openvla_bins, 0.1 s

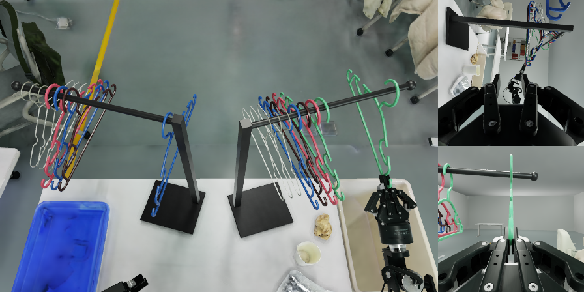R 439 87 835, -11 -98 17, 99 -10 3, 6. L -203 353 821, 83 -48 30, -2 -56 -83, 39. Camera 1223, -1 -48 -88

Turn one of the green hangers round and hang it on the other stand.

128 127 130 129 127 129 0 128 128 128 128 128 128 116
